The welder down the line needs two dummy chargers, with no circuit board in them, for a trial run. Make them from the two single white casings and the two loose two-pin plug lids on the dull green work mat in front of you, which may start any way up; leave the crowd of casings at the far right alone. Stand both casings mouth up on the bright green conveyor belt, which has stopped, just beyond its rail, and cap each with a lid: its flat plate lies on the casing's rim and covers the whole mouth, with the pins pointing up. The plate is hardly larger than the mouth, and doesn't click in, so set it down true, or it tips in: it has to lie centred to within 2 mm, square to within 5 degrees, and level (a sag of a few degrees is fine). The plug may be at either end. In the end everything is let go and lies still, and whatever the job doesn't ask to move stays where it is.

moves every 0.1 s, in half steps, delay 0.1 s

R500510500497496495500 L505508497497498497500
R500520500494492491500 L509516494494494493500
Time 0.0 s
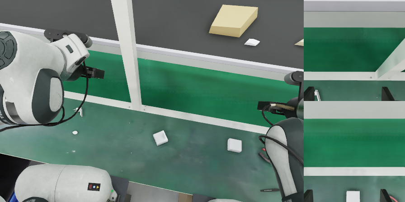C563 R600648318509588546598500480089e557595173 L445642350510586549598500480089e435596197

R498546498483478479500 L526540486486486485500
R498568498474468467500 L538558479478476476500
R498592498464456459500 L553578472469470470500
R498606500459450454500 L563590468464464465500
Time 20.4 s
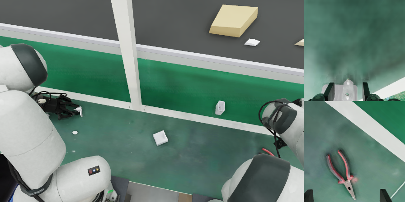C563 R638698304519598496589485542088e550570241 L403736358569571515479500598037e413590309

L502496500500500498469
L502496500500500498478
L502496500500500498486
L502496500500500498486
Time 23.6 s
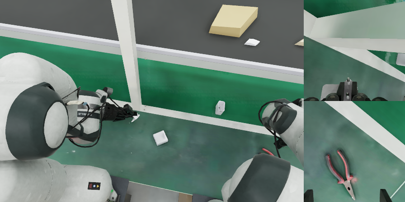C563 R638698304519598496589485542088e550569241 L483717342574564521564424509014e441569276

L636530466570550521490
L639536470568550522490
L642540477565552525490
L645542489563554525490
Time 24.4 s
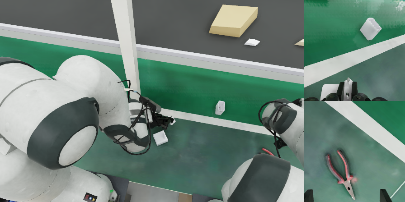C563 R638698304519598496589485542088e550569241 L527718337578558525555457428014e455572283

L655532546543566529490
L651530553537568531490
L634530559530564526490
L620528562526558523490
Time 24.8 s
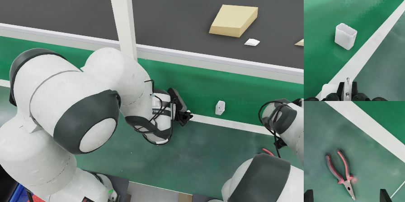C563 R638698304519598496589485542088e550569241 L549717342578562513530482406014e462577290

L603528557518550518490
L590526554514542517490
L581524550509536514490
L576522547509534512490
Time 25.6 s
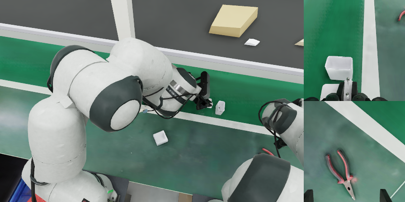C563 R638698304519598496589485542088e550569241 L572715356571569489485500401014e471587302

L528522514498508502490
L518522508
L513520505
L511518504
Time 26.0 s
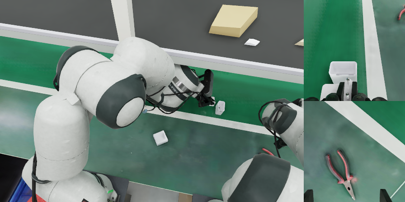C563 R638698304519598496589485542088e550569241 L575716358571569487480502402014e473590305

L511518502
L509516502
L507512503
L503508503
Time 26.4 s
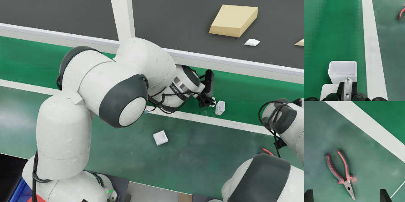C563 R638698304519598496589485542088e550569241 L576718358570570486480500402014e474591305

hold
hold
L498496498
L500496498
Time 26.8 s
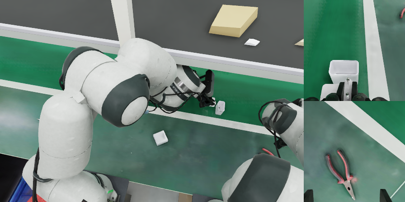C563 R638698304519598496589485542088e550569241 L576719359570570486480500402014e474592306

L500496498
L500496498
L499496496
L497496497
L497496497
L497496497
L497496497
L497496497
L497496497
L497498497
L497498497
L497500497
L497500497
L497500497
hold
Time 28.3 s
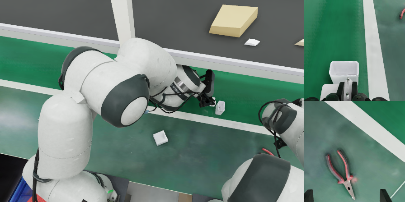C563 R638698304519598496589485542088e550569241 L576718359570570486480500402014e474591306

hold
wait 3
L508502498
L514504497
L534506495
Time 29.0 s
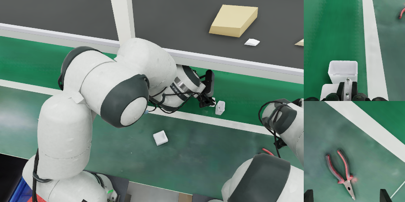C563 R638698304519598496589485542088e550569241 L576718358570570485480499402014e474591306

L552512493
L568516493
L578522499
L570530509
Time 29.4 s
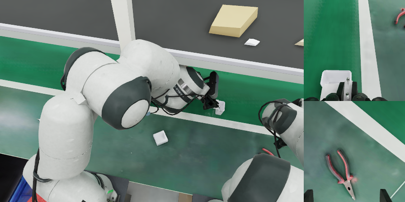C563 R638698304519598496589485542088e550569241 L581717354570569484479498402014e476592305

L557536516
L540538522
L526538525
L518532527
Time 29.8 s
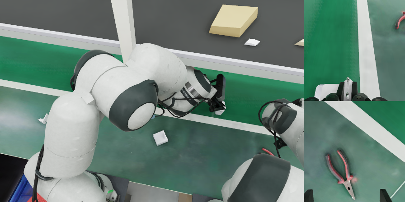C563 R638698304519598496589485542088e550569241 L588719352570569483479498402014e479595306

L516528525
L515522523
L515520523
L513518522
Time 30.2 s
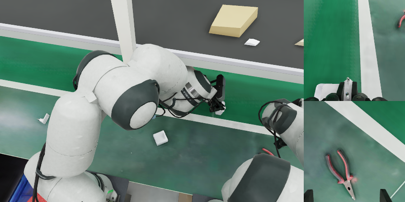C563 R638698304519598496589485542088e550569241 L588720353570569483479498402014e480596307

L513518522
L512518518
L511514512
L508508507
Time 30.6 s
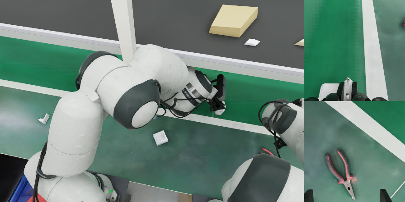C563 R638698304519598496589485542088e550569241 L589722355570570485481499402014e481597307

L502502502
hold
L496502499
L496502499
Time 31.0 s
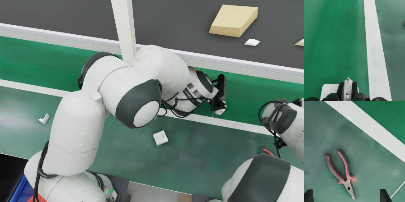C563 R638698304519598496589485542088e550569241 L590723356570570486481499402014e482599308

L496502499
L496502499
L496502499
L496502499
L496502499
L496502499
L496500499
L496500499
L496500499
L496500499
L496500499
L496500499
L496500499
L496500499
L496500499
L496500499
L496500499
L496500499
L496500499
L496500499
L494500499
L493498497
L493498497
L493498497
L493498497
L493498497
L493498497
L495498497
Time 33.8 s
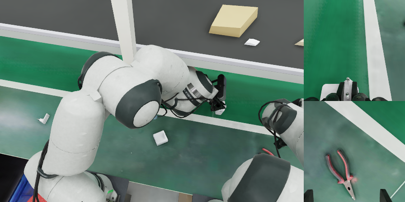C563 R638698304519598496589485542088e550569241 L590723356570570486480500402014e481598308

L495498497
L498498498
hold
hold
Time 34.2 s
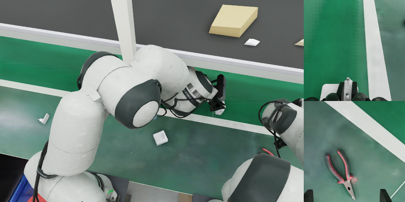C563 R638698304519598496589485542088e550569241 L589723356570570486480500402014e481598308

hold
hold
hold
hold
hold
hold
hold
hold
hold
hold
hold
hold
L504496499
L504496499
L504496499
L504496499
L504496499
L504498499
L504498499
L502498500
L502498502
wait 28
L502502500
L502504500
L502504500
L502504502
L502504502
L500504502
hold
hold
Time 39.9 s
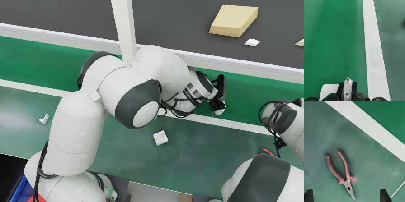C563 R638698304519598496589485542088e550570241 L590722355570570486480500402014e481598308

hold
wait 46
L500500500498500500540
L500500500498500500540
L500500500498500500540
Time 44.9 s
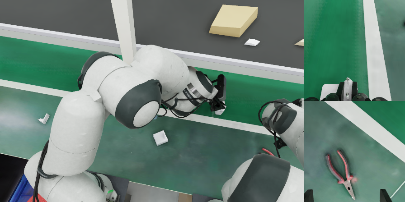C563 R638698304519598496589485542088e550570241 L590723356570570486480500402019e481598308

L500498498498500500540
L502498498498500500540
L502496498498500500533
L498494498500500498524
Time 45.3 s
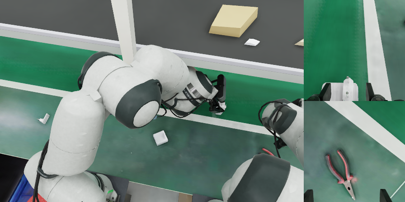C563 R638698304519598496589485542088e550570241 L590723356570570486480499402056e481599308

L496490499500500498514
L484484501500500498505
L472478504
L452474506
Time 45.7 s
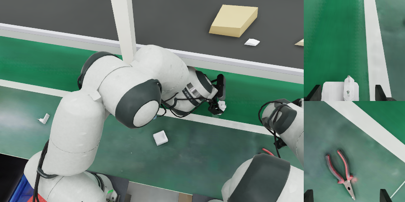C563 R638698304519598496589485542088e550570241 L589723356570570486481499402075e481598308

L438470505
L431470503
L428470499499506496500
L441474494499506496500
